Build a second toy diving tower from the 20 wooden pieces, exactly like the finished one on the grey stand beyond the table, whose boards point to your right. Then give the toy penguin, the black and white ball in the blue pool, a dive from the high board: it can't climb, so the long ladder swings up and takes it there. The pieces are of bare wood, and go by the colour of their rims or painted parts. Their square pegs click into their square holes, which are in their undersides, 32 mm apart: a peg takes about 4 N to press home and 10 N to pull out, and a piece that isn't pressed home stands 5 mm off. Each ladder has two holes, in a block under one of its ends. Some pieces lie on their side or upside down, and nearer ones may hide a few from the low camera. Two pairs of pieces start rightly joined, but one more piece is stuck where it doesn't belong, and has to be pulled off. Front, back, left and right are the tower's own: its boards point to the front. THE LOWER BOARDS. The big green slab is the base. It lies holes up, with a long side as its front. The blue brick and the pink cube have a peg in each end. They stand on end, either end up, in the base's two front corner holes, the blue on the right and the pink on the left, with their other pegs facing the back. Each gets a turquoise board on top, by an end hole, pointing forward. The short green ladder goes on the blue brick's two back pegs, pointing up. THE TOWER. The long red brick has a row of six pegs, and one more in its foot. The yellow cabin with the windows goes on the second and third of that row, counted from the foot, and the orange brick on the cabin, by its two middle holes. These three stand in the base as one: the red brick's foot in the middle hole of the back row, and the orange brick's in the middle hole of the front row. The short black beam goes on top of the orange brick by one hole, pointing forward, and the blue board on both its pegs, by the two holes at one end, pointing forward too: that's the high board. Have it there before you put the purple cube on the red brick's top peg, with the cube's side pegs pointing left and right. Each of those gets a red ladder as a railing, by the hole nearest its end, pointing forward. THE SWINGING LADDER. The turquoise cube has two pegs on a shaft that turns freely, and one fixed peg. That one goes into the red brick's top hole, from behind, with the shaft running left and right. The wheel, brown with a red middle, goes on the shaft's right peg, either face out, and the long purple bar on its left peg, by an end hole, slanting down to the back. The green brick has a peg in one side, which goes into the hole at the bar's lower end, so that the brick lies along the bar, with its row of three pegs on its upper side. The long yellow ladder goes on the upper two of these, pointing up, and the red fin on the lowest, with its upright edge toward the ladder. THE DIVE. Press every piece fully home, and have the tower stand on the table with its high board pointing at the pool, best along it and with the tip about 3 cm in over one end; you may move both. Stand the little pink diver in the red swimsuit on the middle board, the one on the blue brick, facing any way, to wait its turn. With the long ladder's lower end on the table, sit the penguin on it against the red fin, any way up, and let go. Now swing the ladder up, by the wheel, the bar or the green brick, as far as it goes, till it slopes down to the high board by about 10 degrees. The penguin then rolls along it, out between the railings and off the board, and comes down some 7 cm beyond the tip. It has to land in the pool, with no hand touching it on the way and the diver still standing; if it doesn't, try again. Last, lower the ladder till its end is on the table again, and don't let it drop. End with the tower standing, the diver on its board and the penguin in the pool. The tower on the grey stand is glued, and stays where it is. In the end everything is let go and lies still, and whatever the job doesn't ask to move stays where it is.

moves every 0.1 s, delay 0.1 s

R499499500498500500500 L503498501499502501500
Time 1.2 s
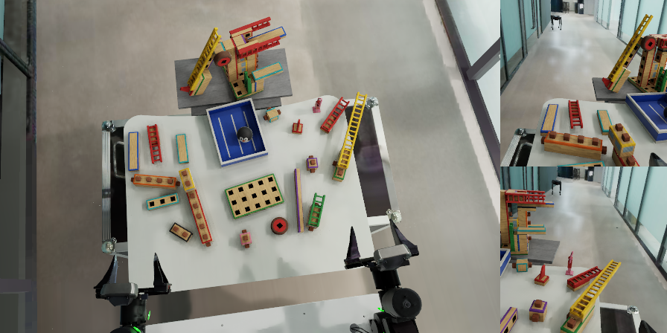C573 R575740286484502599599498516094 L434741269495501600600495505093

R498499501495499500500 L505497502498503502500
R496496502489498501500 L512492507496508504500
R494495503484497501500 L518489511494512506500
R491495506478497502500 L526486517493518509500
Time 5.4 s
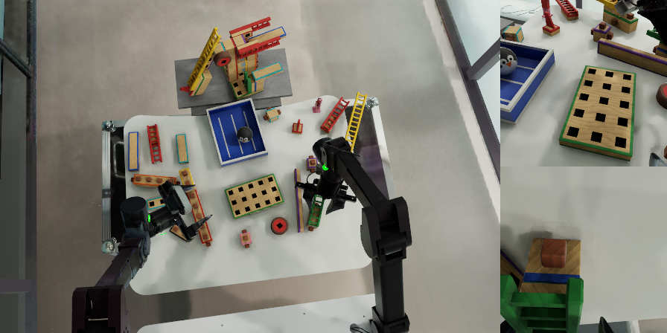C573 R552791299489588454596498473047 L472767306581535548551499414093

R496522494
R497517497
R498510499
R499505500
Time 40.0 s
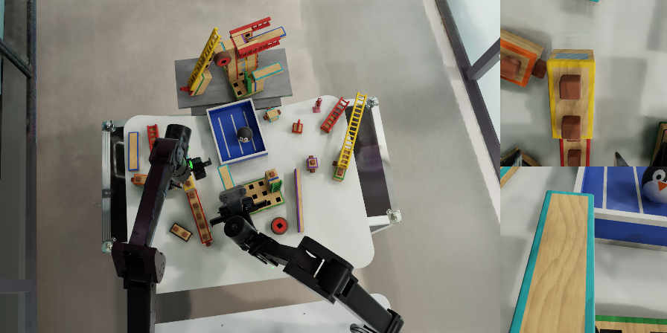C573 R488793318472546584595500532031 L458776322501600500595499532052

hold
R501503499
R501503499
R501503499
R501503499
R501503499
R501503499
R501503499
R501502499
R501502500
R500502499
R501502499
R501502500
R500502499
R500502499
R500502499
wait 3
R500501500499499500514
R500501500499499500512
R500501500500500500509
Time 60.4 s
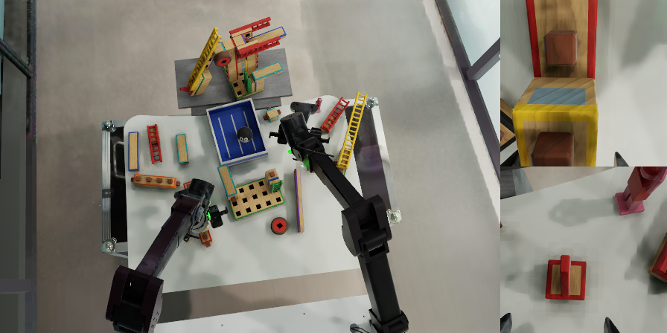C573 R540786364508582557599500485053 L468790291500600500595500532052

hold
L500493500
L500486500
L498470503500498500500
L496456506501495500500
L483460526502479503500
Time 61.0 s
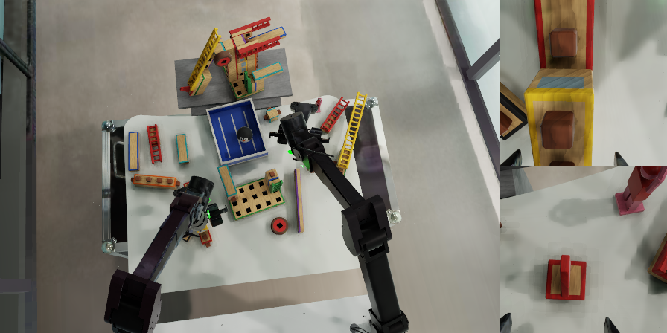C573 R540786364508582557599500485053 L468781293500600501594499533052

L470470544502463506500
L456485553503452508500
L450494549503449508500
L446503544504448507500
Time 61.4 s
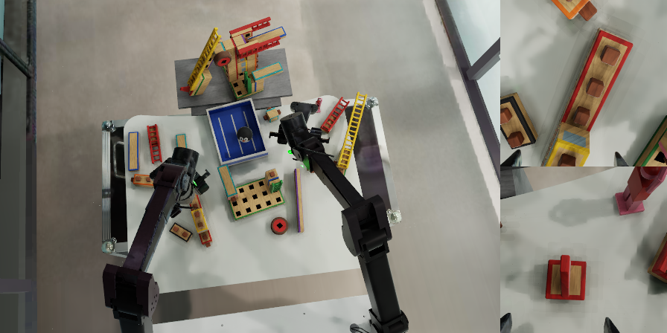C573 R540786364508582557599500485053 L455773313491600504565502576052

L443510541505448507500
L450519529504458507500
L460524519503468506500
L478521508502483503500
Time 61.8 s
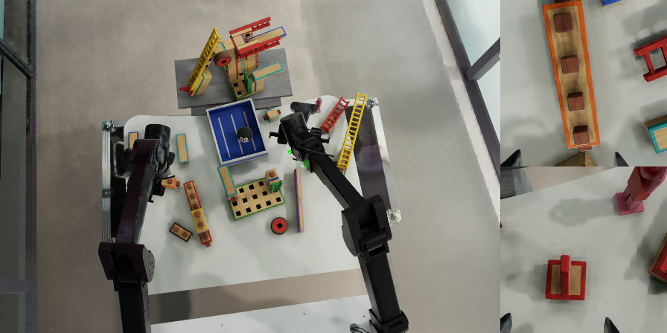C573 R540786364508582557599500485053 L435780326481598502515501599052

L491517503501493501500
L497508502
L499502502
hold
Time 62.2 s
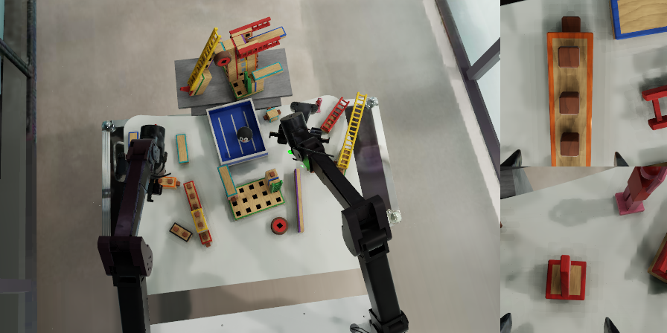C573 R540786364508582557599500485053 L433784327480598502510500600052

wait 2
R502510506 L497512500
R503520513 L494524500
R503526517 L493531501
R504525518 L492531502
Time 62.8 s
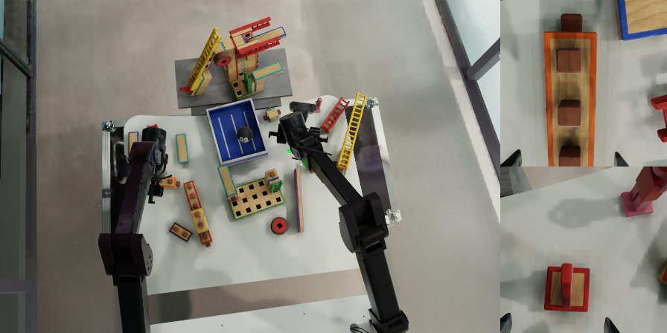C573 R540793367509583556599500485053 L432792326480598501509501600052

R502517516 L494523503
R500511512 L496516503
R499504507 L498507502
R499500504 L499503500
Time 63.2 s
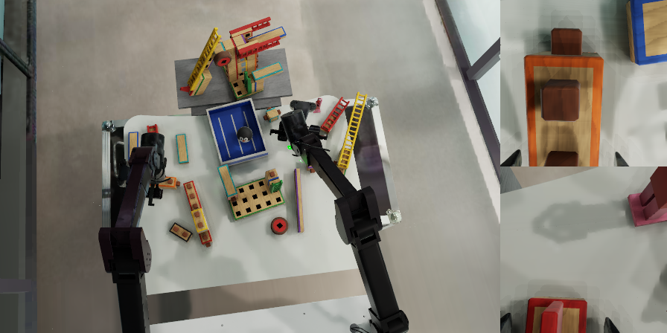C573 R541799371509582556599500485053 L430798327480598502508500600052

R499497502501499501462 L500499500500501500463
R498496501501499501462 L501496501500501500463
R498496501501500500475 L501496501500501500475
R499496501501500500485 L500497501500501500485
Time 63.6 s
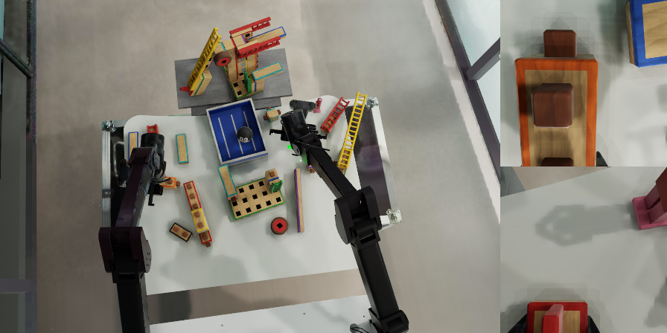C573 R541799371508582556599500486032 L430798327480598502508500600031

R500491501501500500485 L501493500500501500485
R501485501501500500485 L501488500500501500485
R501469497 L504475498500503500490
R501454495501501501490 L508462497500506500490
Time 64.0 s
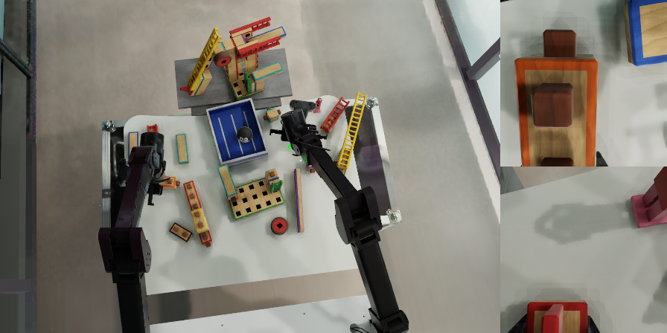C573 R541796370508583555599500486032 L430796326480598501509501600031

R504443481501502501490 L524453491501518500490
R508442467501504500490 L538452484501528500490
R508447454501505500490 L547458476500535500490
R506451449501505501490 L548464472500538499490
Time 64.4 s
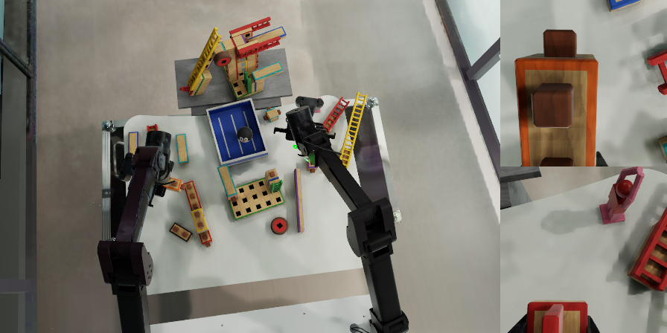C573 R543775360509582556599500483032 L442780321481598507537501593031

R505466443501506501490 L545471467501540500490
R507477440502507501490 L544474465502542500490
R527499453502508501490 L543482460502544501490
R546513470502508501490 L541489456502545501490
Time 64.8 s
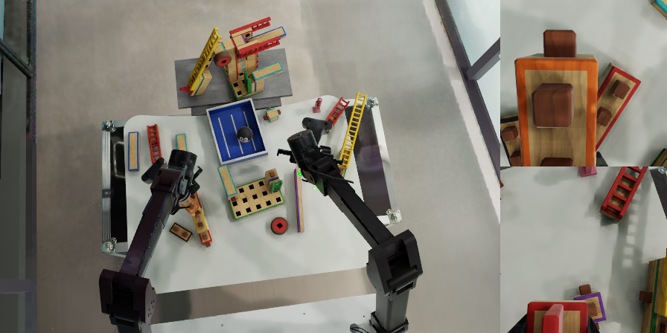C573 R546767337511583555598501479032 L458771306487598514578501563031

R561522485502509500490 L529504467501535501490
R561524490502507500490 L519516480502524500490
R541527495502504500490 L508519494502512499490
R525530498 L503514500502505499490
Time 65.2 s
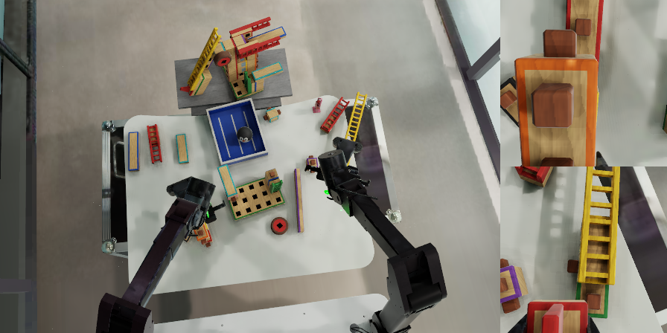C573 R569777331519583552594499467032 L465776294492598516594502534031

R509525501 L504504505503502499490
R502519502 L503501503
R499508504 L502499502
R500502503
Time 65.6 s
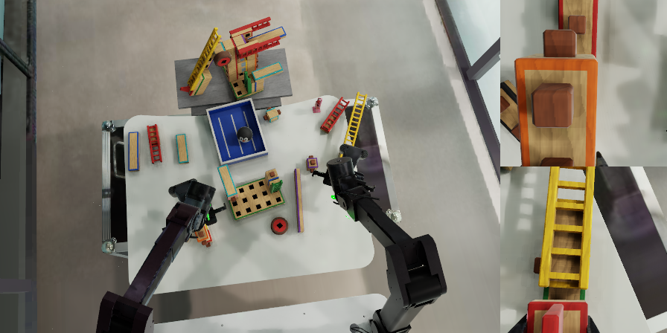C573 R571785331518583553595500468032 L466777295493598519594501533031

R500501501
hold
hold
hold
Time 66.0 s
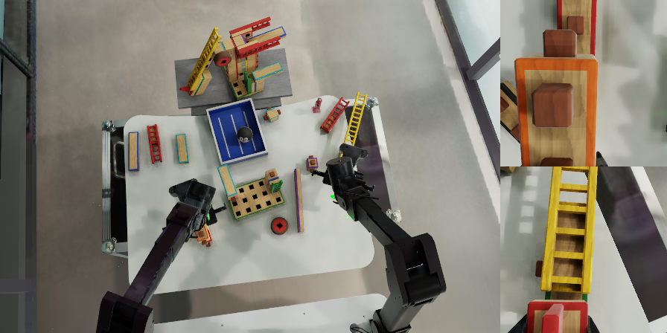C573 R570785331518582554595501468032 L466777296493598519595501533031

hold
hold
hold
hold
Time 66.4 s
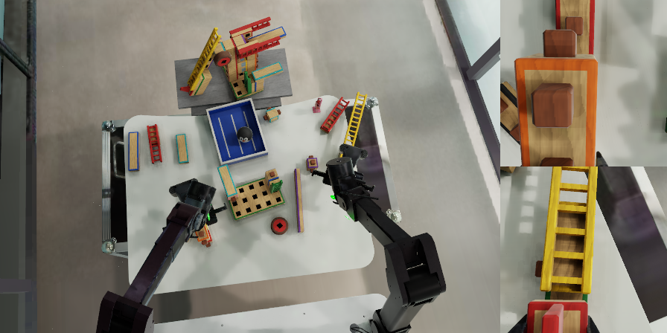C573 R571785331518582554595501468032 L466777296493598519595501532031

R501505499500502498490 L500504500
R502510499500503497490 L499507500499501500490
R504510500500503497490 L499506500
R502505501 L500504500
R502501503 L500504500
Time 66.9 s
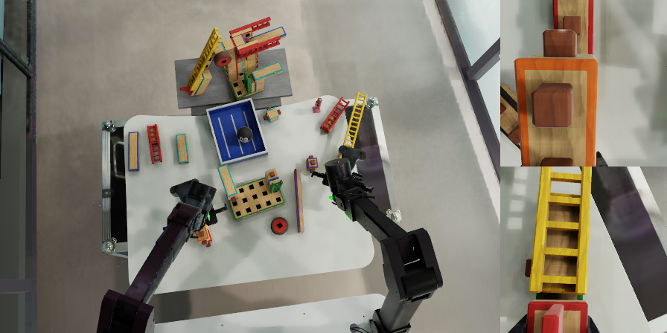C573 R571788331521582554594498466031 L466778296493598519595501531031

R503501502 L500506499
R502501502 L499507499
R501502501 L499507499
R501503500 L500506500
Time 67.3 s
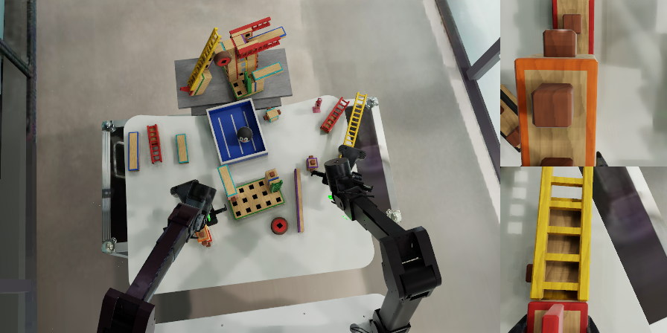C573 R571789332521582554594498466031 L466780296493598519595501531031

R501503500 L500506501
R501502500 L500505500
R500501501 L499504498
L499502499
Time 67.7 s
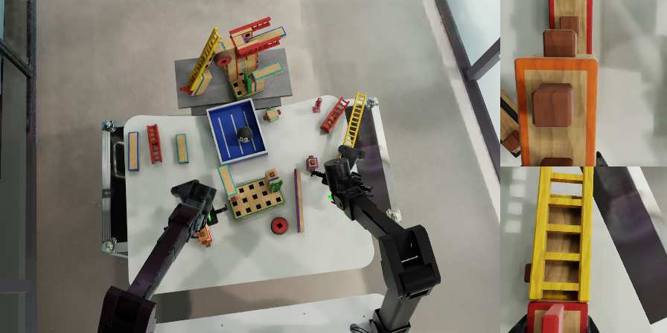C573 R571790332521582554594498466031 L466781296493598519595501531031

L499502499
L499502498
L500502498
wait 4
R500506495499500500490 L499506496498499500490
R499512491497500500490 L499512493495499500490
R499516489495499500490 L499515490494500500490
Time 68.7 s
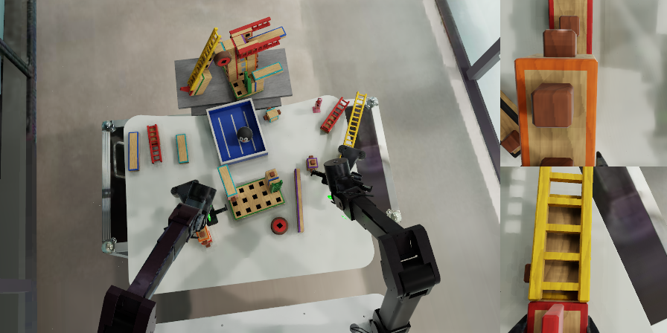C573 R571790332521581554594498466031 L466782296493598519595501531031

R500518486493499500490 L499518486493500500490
R500514486493499501490 L498515487494500501490
R500514487494499501490 L498512488494500501490
R500507493497499500490 L498505496498500501490
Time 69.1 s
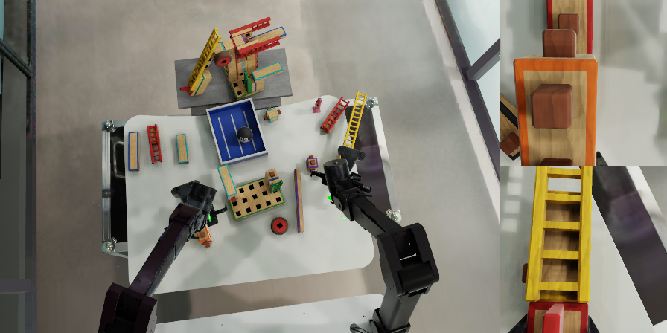C573 R571791332522581554594498465031 L466783296493598518595501531031

R500501499500500500490 L499498503502500500490
R500502498 L499499502
R500503498
R499503498
R499503497
R499503497
R499503497
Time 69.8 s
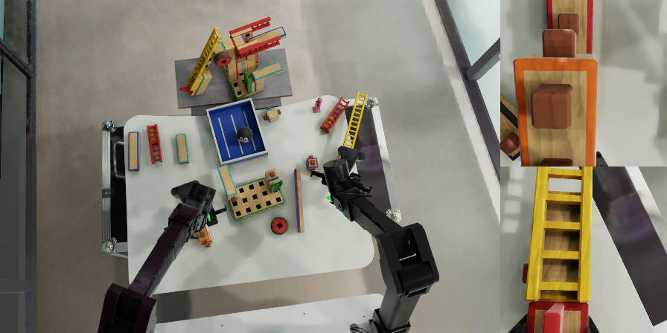C573 R571791332522581555594498465031 L466783296494598518595500531031

R499503498
R499503497
R499503497499499500523 L501500501500500500523
R499503498499499500523 L501500501500500500523
R500501498499499500517 L500500501500500500517
R500497501
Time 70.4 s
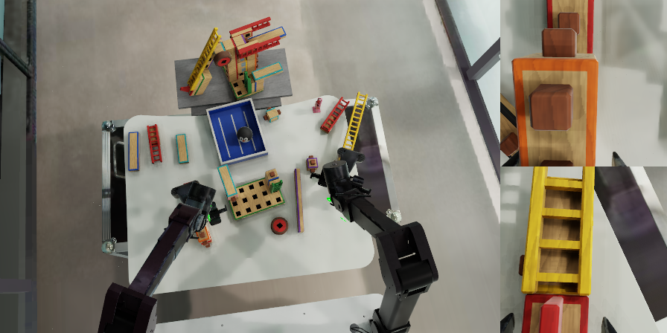C573 R571793331521582553594498466052 L466783296494598518595500531052

R500497501
R500497501
R500497501
R500491499501501500500 L501493499
R499486497 L501486497
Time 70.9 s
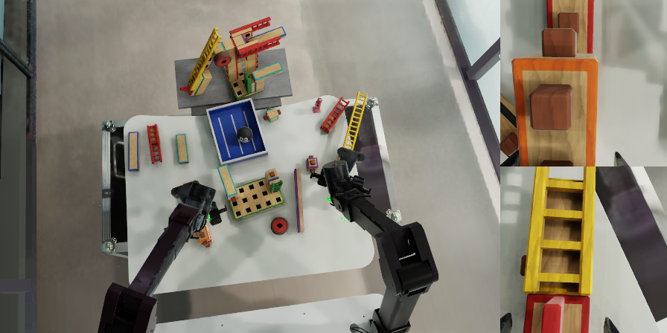C573 R571791331521582553594498466053 L466783296494598518595500531052

R498474490500498501500 L501470493
R497465483498494502500 L502456491
R496451483497479508500 L492441495506502500500
R497443484496466513500 L481434497511503500500
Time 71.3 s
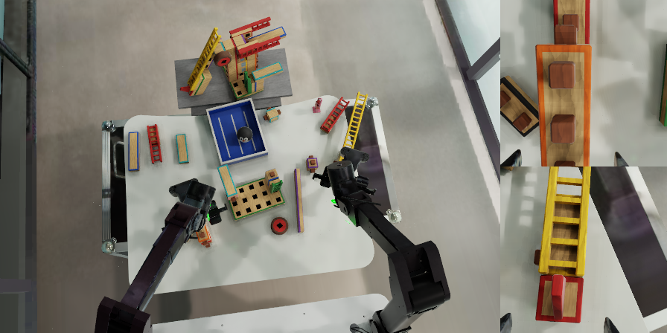C573 R569778327511583555597503475053 L467768294495598521595498531052

R490440486503457514500 L475444519516505502500
R477441485509452515500 L475457540520507504500
R463451486517449515500 L483489558519507505500
R457459488523448516500 L490509567517506505500
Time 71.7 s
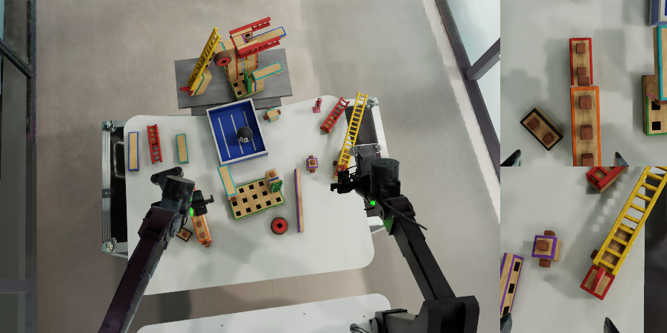C573 R565755323465575556593522529053 L458752306496591542597493524052

R468486488528451514500 L493530568515505505500
R480506488532453513500 L493536564515505505500
R495522484531463511500 L491542558515504506500
R503523481531470511500 L488547552515503507500
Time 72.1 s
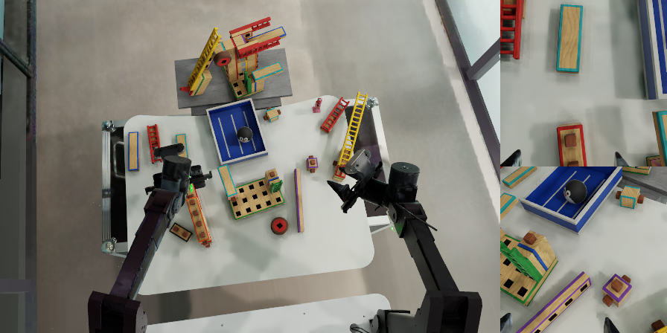C573 R558757318425548546559518578053 L456768329494583556598495517052

R505515484524480508500 L489544540513502506500
R504508487518487506500 L490537533511502505500
R501500493511493504500 L493522524508501503500
R498498495505496503500 L496512518505501502500
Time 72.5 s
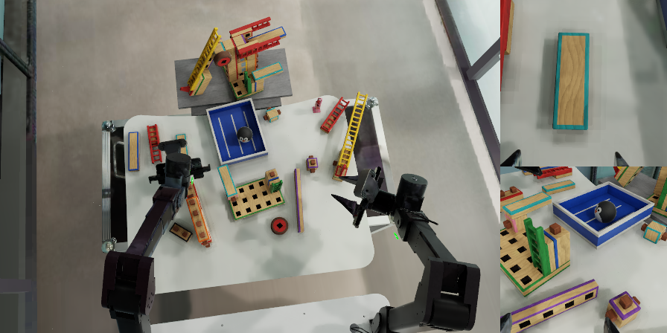C573 R560762313415533542545502589053 L452786340491577564599499515052

R498497498502498502500 L498501511504500501500
R498498498 L500496507503500501500
R498498498 L500495504
R498498497 L499496503
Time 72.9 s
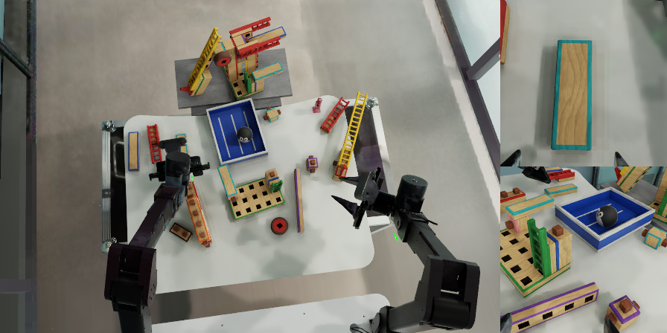C573 R560762313415532542544501590053 L452787342491575565599499515052

R499499498 L499497503
L500497503
L500497502
L500498501
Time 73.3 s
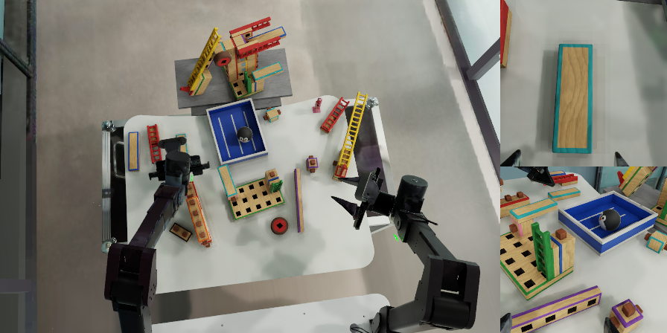C573 R559761313414530541543501590053 L452787343490575566599500515052

hold
hold
L499509507
L499519513
L498526515
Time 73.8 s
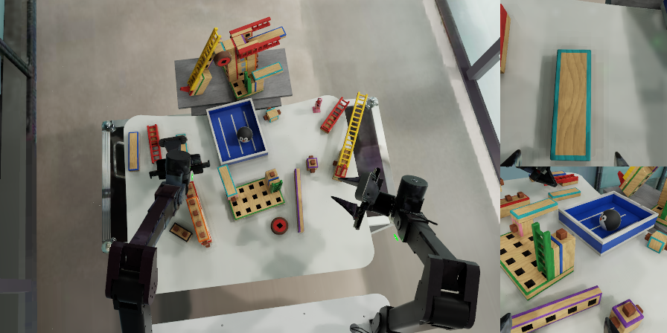C573 R559761313414530541543501590053 L452789345490574566599500515052

L497527515
L497518514
L498512510
L499506505
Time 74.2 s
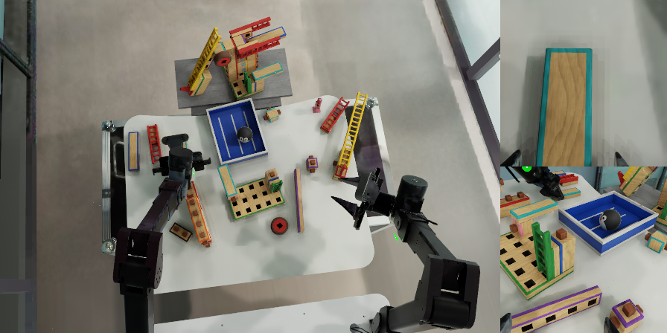C573 R559761313414530541543501590053 L451798350489575566599501515052

L500502502
L501500500500501499463
L502498500500501499463
L501499500500501499475
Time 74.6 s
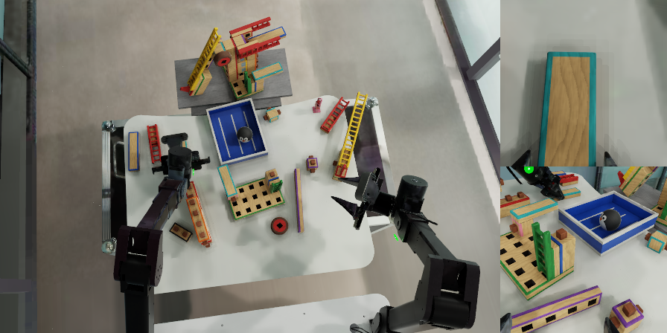C573 R559761313414530541543501590053 L451798350490574566599500515031

L501499500500501499485
L501493500500501499485
L501487500500501499485
L508474501499500499490
L516462503500498499490
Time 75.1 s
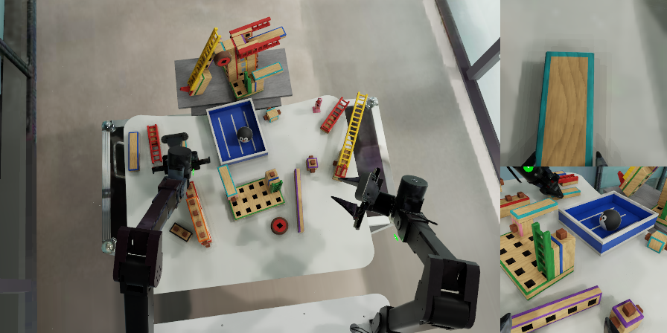C573 R559761313414530541543501590053 L451795350490575565599500514031

L539461505499496498490
L556467504497495497490
L566475496496494497490
L564483489494493498490
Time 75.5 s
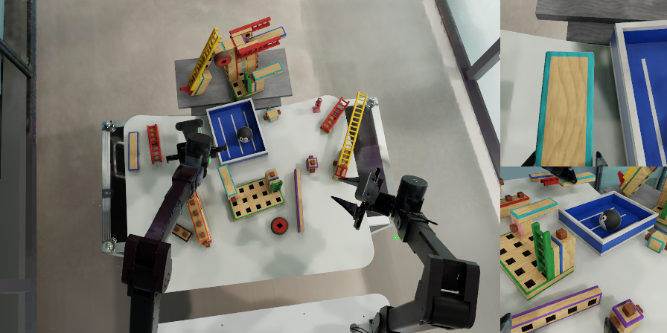C573 R559761313414530541543501590053 L471779354491575566599497517031

L559484482495492500490
L558482479496492500490
L557483472498492501490
L555485467498492501490
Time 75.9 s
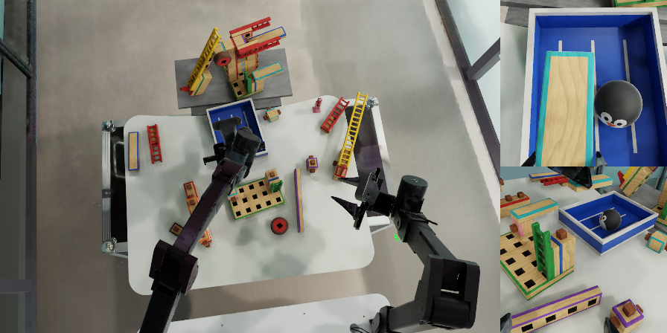C573 R559761313414530541543501590053 L497771348487576563597497523031

L552487461499492502490
L549488457500492503490
L532502465501493503490
L517515475501495503490
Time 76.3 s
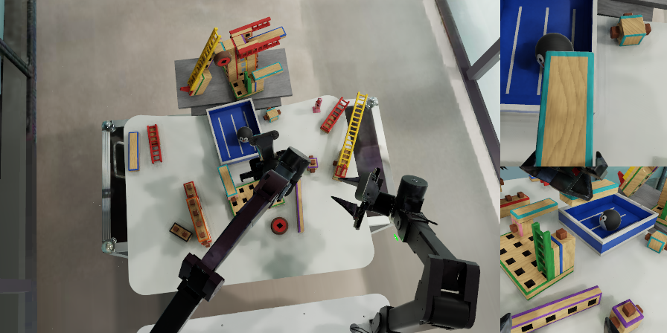C573 R559761313414530541543501590053 L519767333483575564596498528031

L501518491500496502490
L494510502502496500490
L495503504503497500490
L496499502
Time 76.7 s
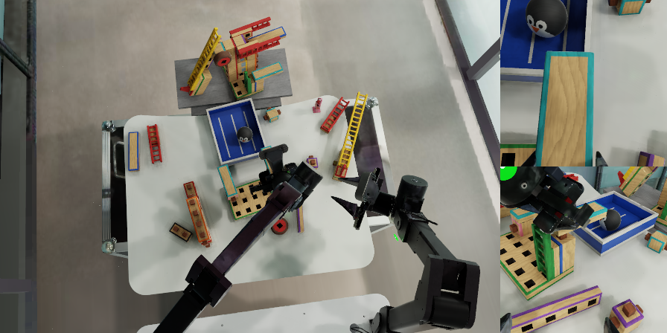C573 R559761313414530541543501590053 L519775331480576562595500531031

L497493502
L497494500
L497495500
L498495500
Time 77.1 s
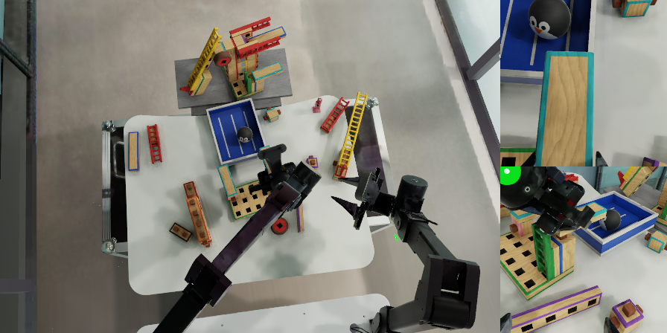C573 R559761313414530541543501590053 L518774331479575563595499532031

L498497500
hold
hold
hold
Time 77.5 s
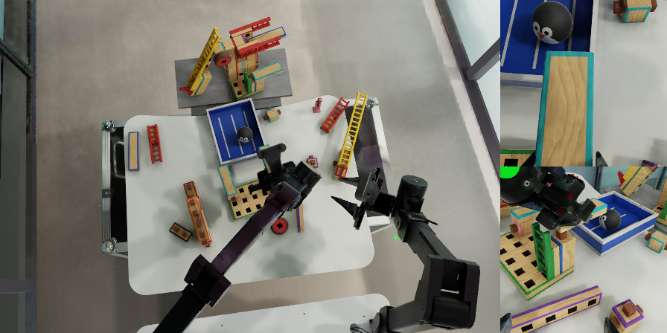C573 R559761313414530541543501590053 L518773331479574564595499532031

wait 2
L500501499
L501501498501499500490
L501504498
L502507499
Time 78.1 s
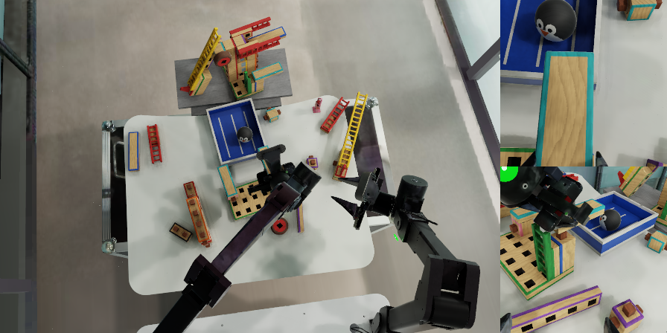C573 R559761313414530541543501590053 L518774330478574563594500533031

L502507500500500499490
L501505501
L501506502
L501507502
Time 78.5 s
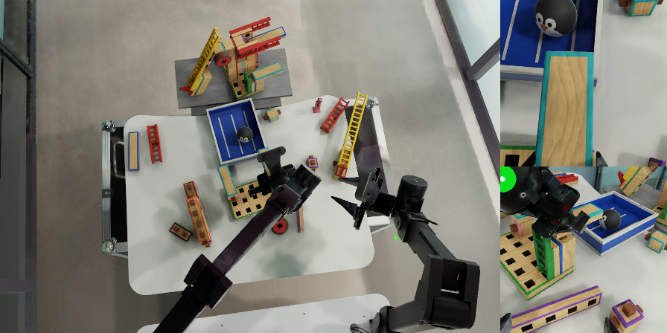C573 R559761313414530541543501590053 L518775330478574564594500533031

L501506501
L501507500
L500506499
L500506499
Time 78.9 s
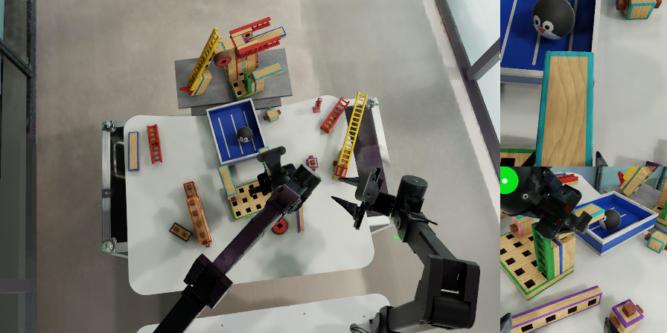C573 R559761313414530541543501590053 L518776331478573564594499533031

L500506499
L500506499
L500506499
L500505499
L500505499
L500503499
hold
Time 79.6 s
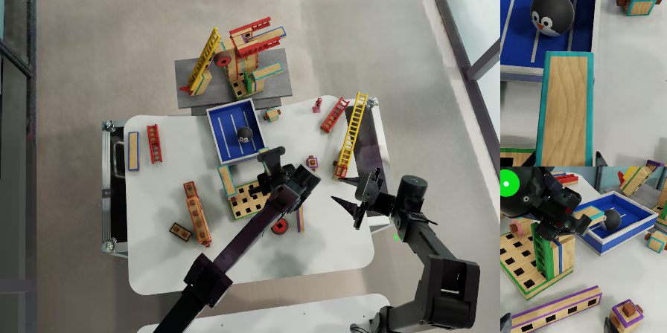C573 R559761313414530541543501590053 L518777331479574564594499533031

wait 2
L500507498498501501490
L501514496496501501490
L501518494495501501490
L501522491493502501490
